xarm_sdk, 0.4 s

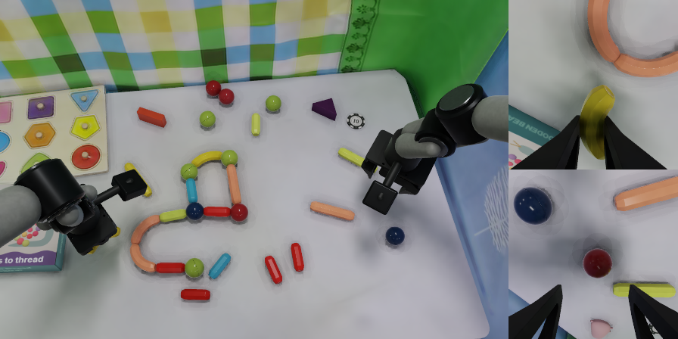R 378 -241 84, 0 0 -100, 61 79 0, 56. L 332 279 76, 1 -1 -100, -84 -54 -1, 19. Camera 43 40 830, 46 -5 -89, -11 -99 0
right.set_servo_cartesian([378.3, -240.8, 84.0, 179.9, -0.3, 142.2])
right.set_gripper_position(526)
left.set_servo_cartesian([332.4, 278.8, 76.5, -179.6, -0.9, -57.3])
left.set_gripper_position(177)

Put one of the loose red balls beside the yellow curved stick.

right.set_servo_cartesian([379.5, -241.7, 79.3, 179.5, 0.1, 142.0])
right.set_gripper_position(548)
left.set_servo_cartesian([332.4, 278.8, 76.5, -179.5, -0.9, -57.3])
left.set_gripper_position(104)
